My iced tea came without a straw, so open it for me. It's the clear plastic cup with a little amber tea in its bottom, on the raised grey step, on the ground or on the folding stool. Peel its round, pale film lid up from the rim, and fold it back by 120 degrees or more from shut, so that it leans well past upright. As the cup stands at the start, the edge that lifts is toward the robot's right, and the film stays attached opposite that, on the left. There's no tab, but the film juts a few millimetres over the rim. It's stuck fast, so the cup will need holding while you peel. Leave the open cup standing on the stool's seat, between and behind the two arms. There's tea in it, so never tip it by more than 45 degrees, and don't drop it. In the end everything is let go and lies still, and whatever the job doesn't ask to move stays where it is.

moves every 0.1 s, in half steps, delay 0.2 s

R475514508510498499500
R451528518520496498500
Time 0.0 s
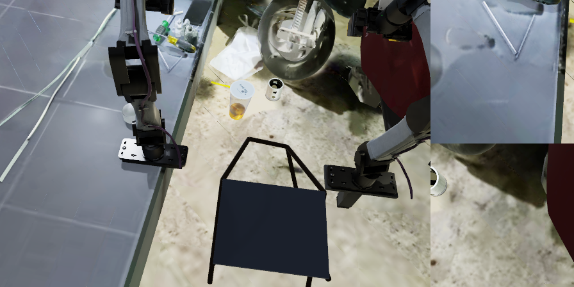C557 R611664443505587550600500490093 L460664461505587549599500489093

R436534525528496496500
R440524533538502499500
R447520538544508501500
R449522540546510502500
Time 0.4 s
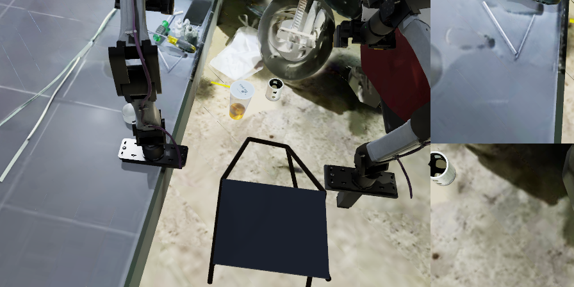C557 R603673443503586550600498497093 L460664461505587549599500489093

R467502537538510503500
R469502535539510505500
R464508533541510505500
R452530526539506505500
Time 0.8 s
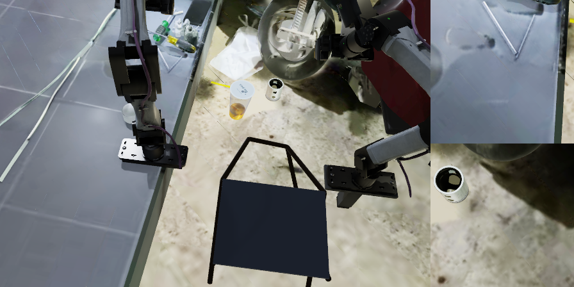C557 R594682445504580560600496499093 L460664461505587549599500489093

R464514525535508505500
R464508529537510507500
R458510527539510509500
R450528522539506507500
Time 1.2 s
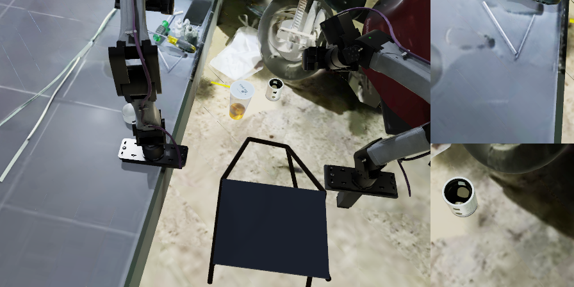C557 R588691446504574567600495500093 L460664461505587549599500489093

R464514521533508507500
R460512523533508509500
R454518524535508509500
R443538517535506507500
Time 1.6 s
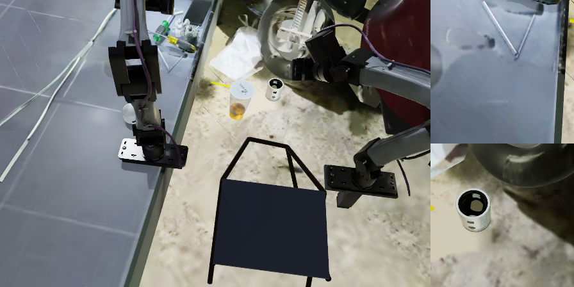C557 R581699446502566575600495502093 L460664461505587549599500489093

R457526515529508506500
R457518517531510510500
R453514516535510513500
R444532508535508511500
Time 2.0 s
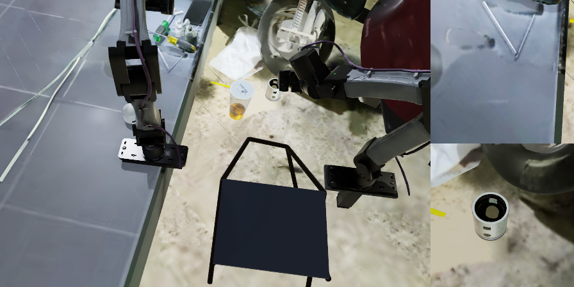C557 R572708447501559581600493503093 L460664461505587549599500489093

R460524507529508510500
R459516509529508512500
R454514508533508515500
R444530500533506513500
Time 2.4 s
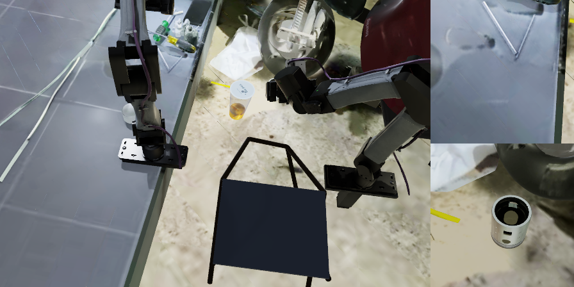C557 R565717446500552585600492505093 L460664461505587549599500489093

R460524499527508510500
R460516499529508514500
R456514497531508516500
R447532490531506514500
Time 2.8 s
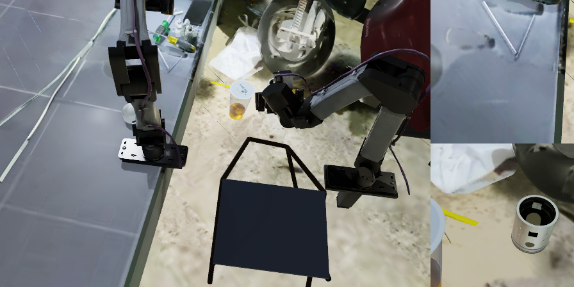C557 R558726444498544590599492506093 L460664461505587549599500489093

R463522493527508510500
R461516493527508514500
R451510494531508516500
R441522489531506514500
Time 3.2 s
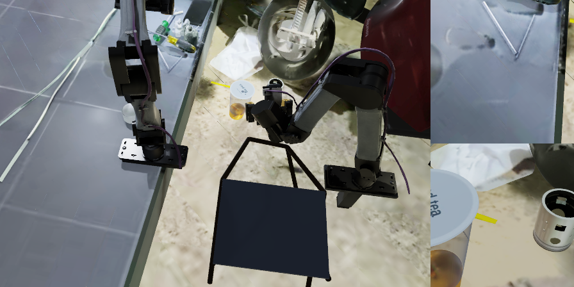C557 R551735441496536593599492507093 L460664461505587549599500489093

R453516490527504512500
R461504493525506512500
R467498495523508512500
R467502493521508510500
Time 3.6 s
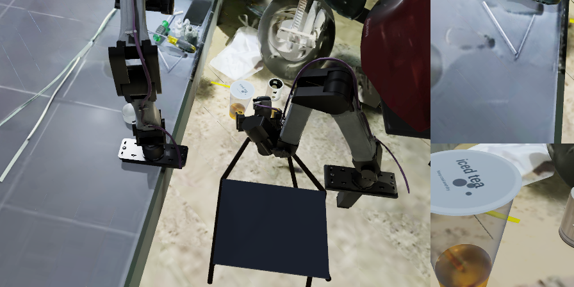C557 R544742439494527596599493508093 L460664461505587549599500489093

R475506490517506507500
R483512489512504501500
R487522487508502495500
R489528487505500492500
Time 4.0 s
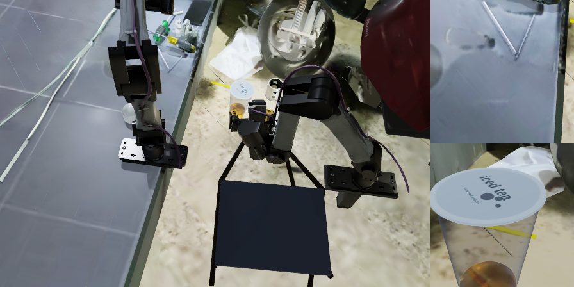C557 R538742438495518598600501505093 L460664461505587549599500489093

R489532485503498490500
R491534483503498488500
R490536481503498486500
R493536483501498484500
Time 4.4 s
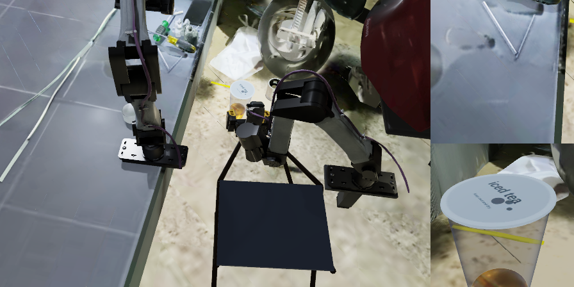C557 R536742438495513599600504504093 L460664461505587549599500489093

R497534484499498484500
R503532486499498482500
R503530486499498482500
R503530486499498482500
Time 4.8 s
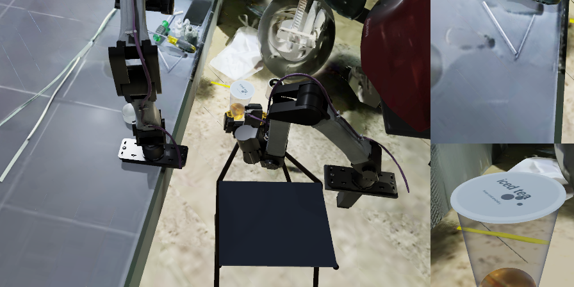C557 R535743438495512599600505504093 L460664461505587549599500489093

R503532486497498482500
R505530488497498484500
R505522492497498486500
R508520493497498486500
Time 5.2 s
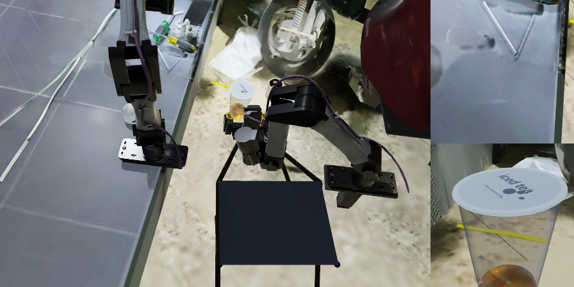C557 R534744437495511599600504504093 L460664461505587549599500489093

R508520493497498486500
R508520493497500486500
R508518495497500488500
R506514496497500490500
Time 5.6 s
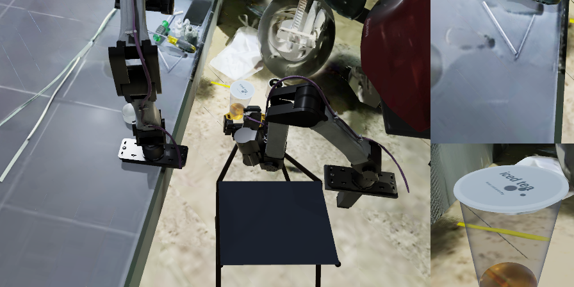C557 R534745437495511599600503505093 L460664461505587549599500489093

R506514498497500490500
R506512498499500492500
R506510498499500492500
R504508498500500494500
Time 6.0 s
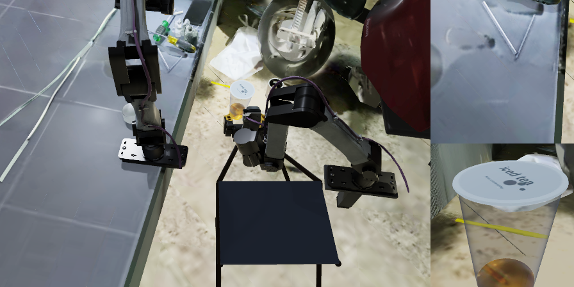C557 R535745436495512599600501505093 L460664461505587549599500489093

hold
hold
hold
R504490502
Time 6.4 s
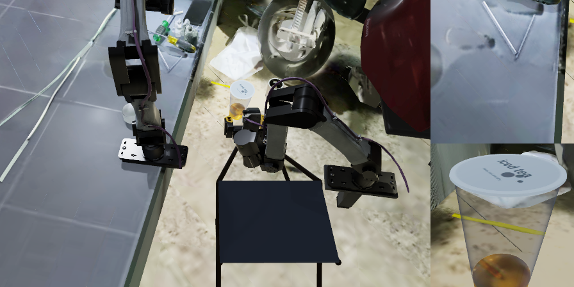C557 R535747436495512599600499505093 L460664461505587549599500489093

R506480504498500498500
R510470505
R509456507
R505442508497500508500
R501434510495500512500
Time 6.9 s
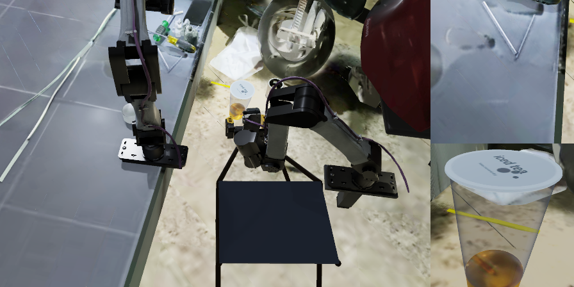C557 R537747436496514599600494505093 L460664461505587549599500489093

R500418506483500515500
R502410502473502518500
R505406492463504519500
R513412481455506520500
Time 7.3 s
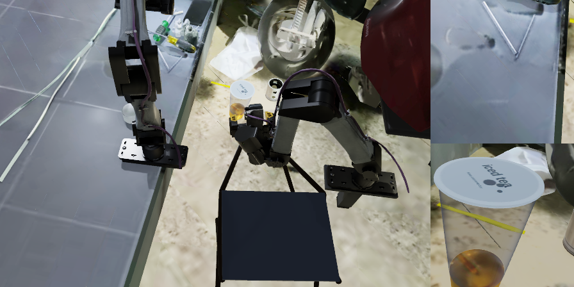C557 R539741435496520598599488507093 L460664461505587549599500489093

R519434464451508516500
R520450448449510516500
R525462436447512514500
R529464432447514514500
